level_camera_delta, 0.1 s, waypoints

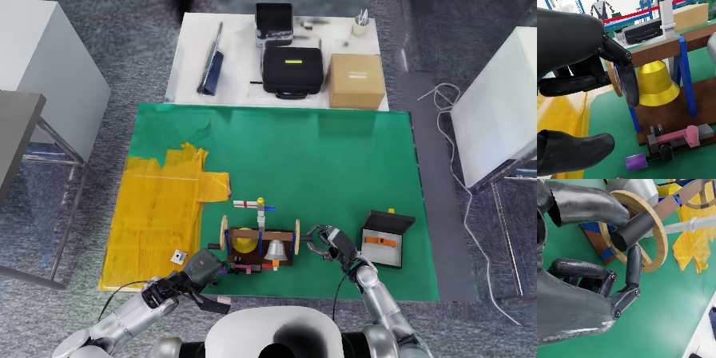R 137 1145 311, -98 20 3, 5 8 100, 20, tips 67 134 62, 40 128 140, 26 99 68, 2 107 71, -20 113 68. L -147 1197 210, 37 92 14, -74 38 -55, 33, tips 52 -124 92, 6 -132 148, -8 -97 68, -29 -99 69, -49 -98 67. Camera 1326, 1 91 41, 100 -1 0

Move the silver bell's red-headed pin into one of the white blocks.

R505506539500502499480t500500500 L579410549486465445504t500500500i500501500
